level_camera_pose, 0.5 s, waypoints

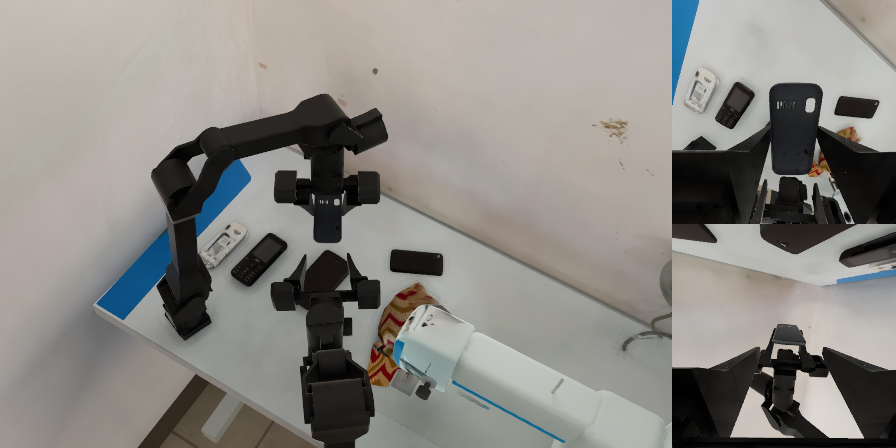R -13 982 607, 1 3 100, -100 6 0, 73. L -12 973 710, -1 100 0, 100 1 0, 49. Camera 1133, 0 82 57, 100 0 0
R497746402501503600400506500073 L497743427499600500600501500049

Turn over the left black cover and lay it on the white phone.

R497746415500500600400506500072 L497743427499600500600501500045
